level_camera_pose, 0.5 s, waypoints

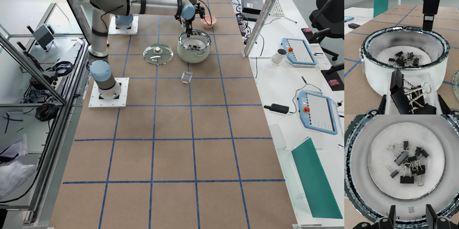R 109 826 1114, 0 100 -1, 10 -1 -100, 44. L 99 867 1309, 27 46 -85, -95 0 -30, 64. Camera 1015, 0 88 48, 100 0 0
R527707528500600499510499400044 L525717577527546415405500470064

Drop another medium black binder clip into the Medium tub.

R529717529500600500508500400044 L525717577527545415405500470024
